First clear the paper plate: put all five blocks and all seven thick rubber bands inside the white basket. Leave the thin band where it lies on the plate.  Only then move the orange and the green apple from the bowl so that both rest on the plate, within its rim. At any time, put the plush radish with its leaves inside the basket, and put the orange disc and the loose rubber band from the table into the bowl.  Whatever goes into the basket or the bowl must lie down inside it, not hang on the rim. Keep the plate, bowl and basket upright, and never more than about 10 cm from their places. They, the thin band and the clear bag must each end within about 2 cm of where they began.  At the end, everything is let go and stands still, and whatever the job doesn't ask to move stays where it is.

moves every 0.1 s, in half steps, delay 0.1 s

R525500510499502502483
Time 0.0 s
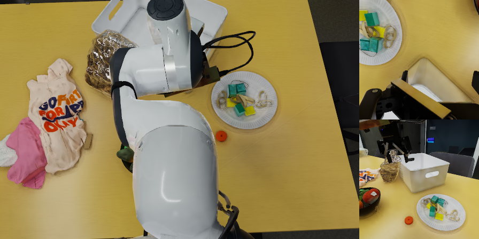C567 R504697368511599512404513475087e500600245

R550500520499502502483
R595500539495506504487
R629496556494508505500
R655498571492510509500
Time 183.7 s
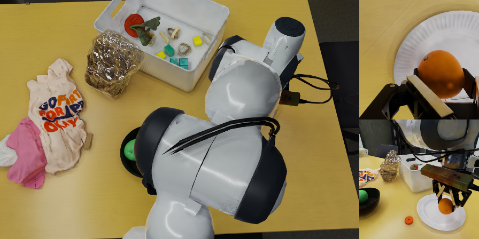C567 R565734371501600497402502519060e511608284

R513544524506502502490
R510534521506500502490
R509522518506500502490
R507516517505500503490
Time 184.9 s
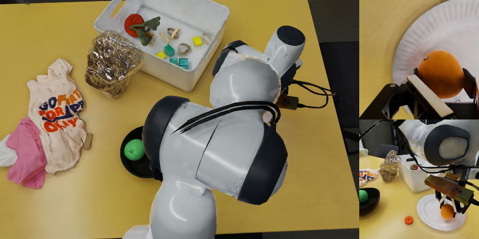C567 R567741374500600499402500519060e513611290

hold
hold
R499496497
R499498497
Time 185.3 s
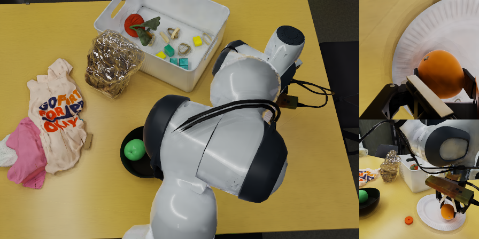C567 R567741374500600500402500519060e513611290

R499498497
R499498497
R499498497
R499498497
R499498497
R499498497500502500520
R499498497500502500520
R499498497500502500520
R498498496500502500513
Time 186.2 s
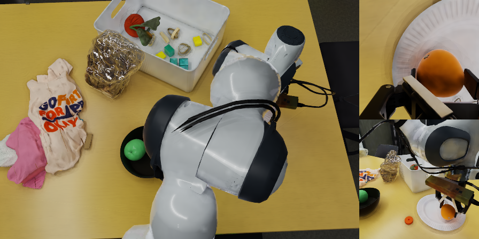C567 R567741374500600500402500519078e513611290

R498498496
R497498498
R497498498
R497498498
R497500498
R497500498
R497500498
R497500498
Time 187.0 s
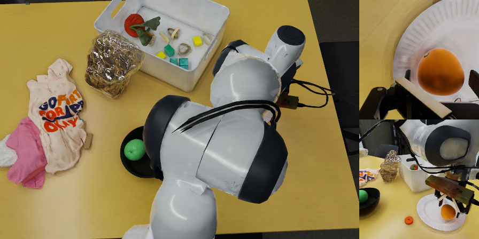C567 R567740374500600500402500520080e513611290

R497472498500494500500
R497446498500488500500
R484402491500474500500
R471366482498462499500
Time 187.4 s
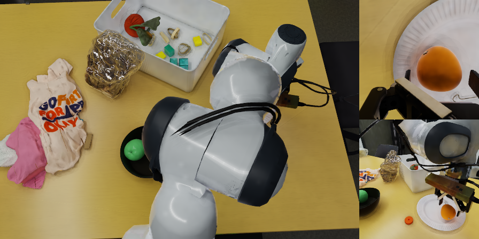C567 R566734375500600501401499515080e511608285

R436358466497448498500
R405362451496440499500
R370402432496432499500
R349440420497426501500
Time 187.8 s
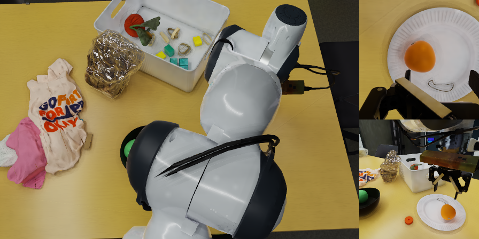C567 R556716372499600501400500493080e507603272

R340474411497422498500
R338492407497418498500
R340498408498416496500
R343498411499416497500
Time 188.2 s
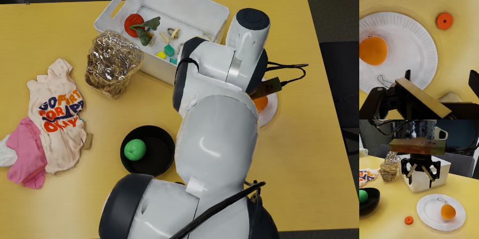C567 R530713361499600500410499457080e502600255

R346494413499416497500
R348492417502416497500
R350492418502418497500
R350492418502420497500
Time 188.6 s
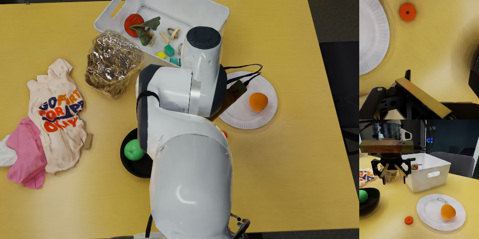C567 R502714348499600500437499422080e501601239

R350490418501426498500
R349490420501430498500
R359490426500440500500
R369490433500450500500
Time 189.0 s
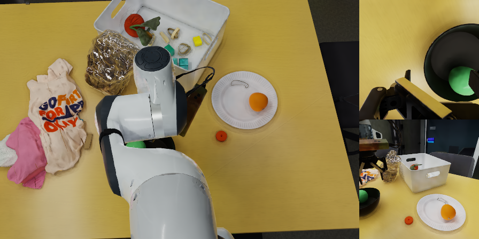C567 R482714338500600500462500407080e503603229

R394492446498462499500
R413494457498470499500
R447494475497480501500
R474494489497488501500
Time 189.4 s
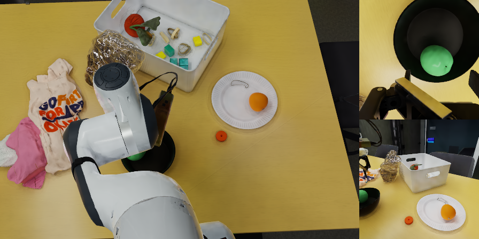C567 R466714330500600501478501403080e506604225

R491494496497492501500
R497492501497494501500
R497492501497494501500
R497492501497494501500
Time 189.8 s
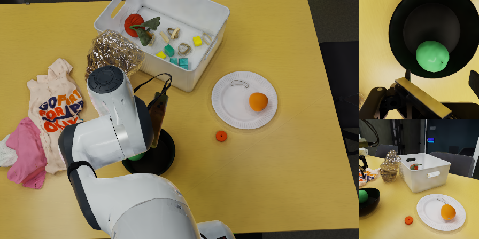C567 R466714330500600501478501402080e506604225

R497492501
R496492502
R498492503
R498494503
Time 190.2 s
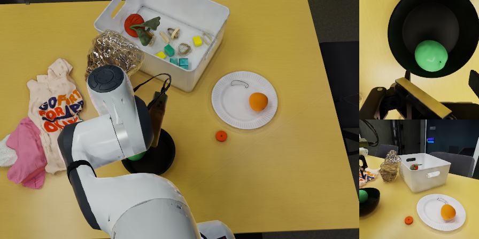C567 R466713330500600500481500402080e506604225

R501498503
hold
hold
hold
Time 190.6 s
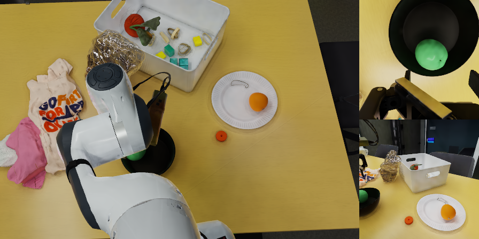C567 R466713330500600500481500402080e506604226

R502528501
R503556502
R502590504
R503614507
R501614506
R499604504
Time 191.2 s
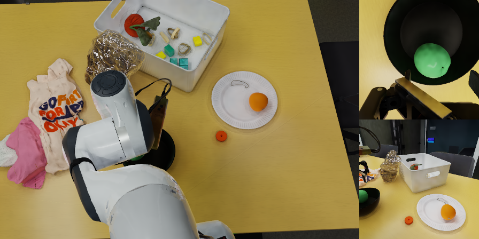C567 R466727330500600498480498402080e503602234

R498582506
R497564508
R497548508
R495540507
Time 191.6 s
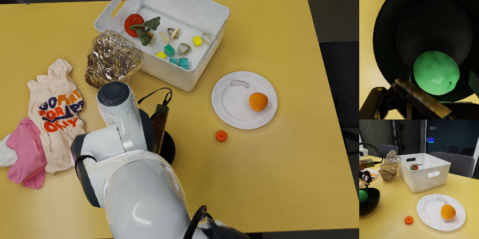C567 R466735330501600497480498402080e501601241

R497528505
R498520503
R498514503506500502500
R498510503506500502500
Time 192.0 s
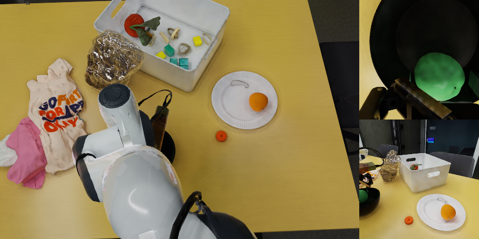C567 R466737330501600497480497402080e500600244

R498508503506500502500
R500508500
R500506500
hold
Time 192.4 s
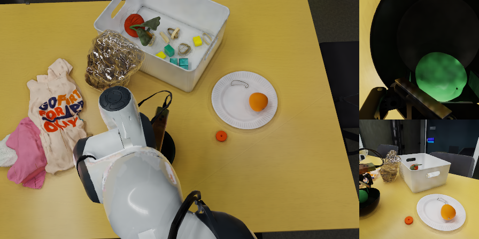C567 R466738330500600500481500402080e499600244

hold
hold
hold
R500500500500500500460
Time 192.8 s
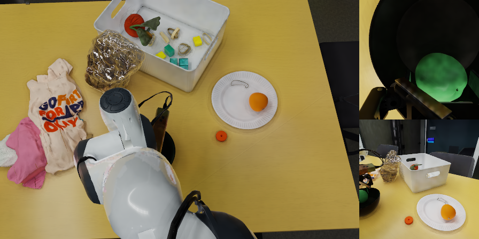C567 R466738330500600500481500402080e499600244

R500500500500500500460
R500500500500500500460
R500500500500500500460
R500500500500500500460
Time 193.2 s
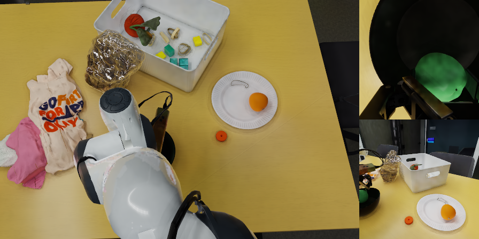C567 R466738330500600500481500402068e499600244

R500500500500500500460
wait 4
R506478499
R509458497
R509426497
R511396495
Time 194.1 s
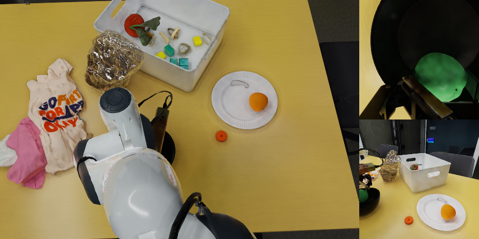C567 R466736331500600500481500402068e500601241

R509388497
R511390495
R512422494
R513452492
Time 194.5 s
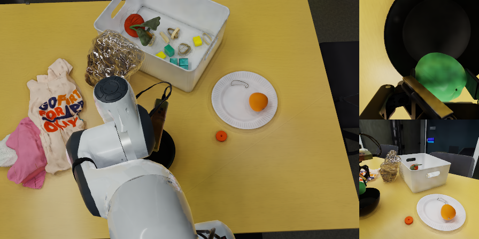C567 R465723331499600502480501402068e504602232

R513476492
R513486492
R515490493
R512488496
